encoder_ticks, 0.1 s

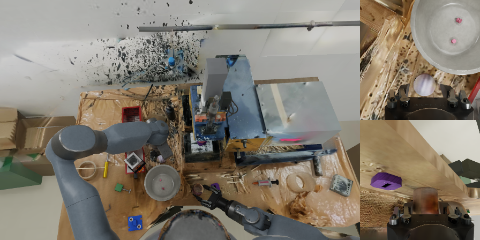R joints -71 19 -20 123 -147 -5 -5, 287 -77 29, 54 70 -47, -79 62 0, 52. L joints 136 69 -75 -90 -15 -1 51, 457 90 21, -1 0 -100, -48 88 0, 64. Camera 48 24 1187, 47 -3 -88, -5 -100 1
1237,2269,1816,3444,373,1995,1986,52,3593,2836,1192,1018,1882,2039,2630,64

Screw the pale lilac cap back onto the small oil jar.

1237,2269,1816,3444,373,1995,1986,10,3601,2841,1194,1025,1885,2041,2626,64
